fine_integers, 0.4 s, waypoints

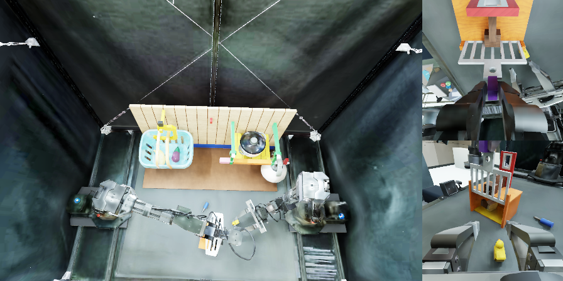R -75 -132 69, -42 88 -22, 89 44 8, 41. L -134 -55 170, -6 -41 -91, 99 -17 1, 12. Camera -216 12 1228, 44 -1 -90, 2 -100 2
-7529,-13195,6896,-9373,-16254,-8575,4054,-13388,-5529,17008,21612,18184,-4554,1186

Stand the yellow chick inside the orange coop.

-4558,-15089,4918,-9676,-16301,-7442,4176,-13385,-5525,16999,21614,18187,-4554,0
